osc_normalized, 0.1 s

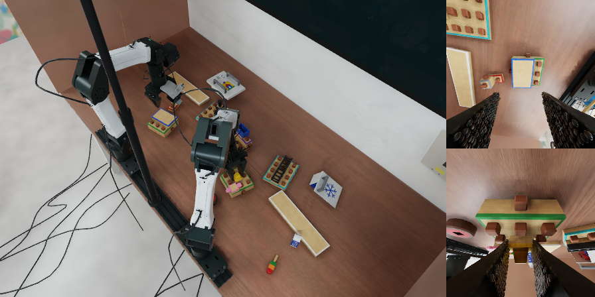R 271 -120 52, -10 -47 -88, 98 -22 1, 31. L 243 295 155, 1 0 -100, -96 -27 -1, 68. Camera -168 -549 1070, 38 44 -81, 76 -65 0

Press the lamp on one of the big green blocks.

[0.000, 0.000, 0.000, 0.000, 0.000, 0.000, 1.00, 0.000, 0.000, 0.000, 0.000, 0.000, 0.000, -0.46]
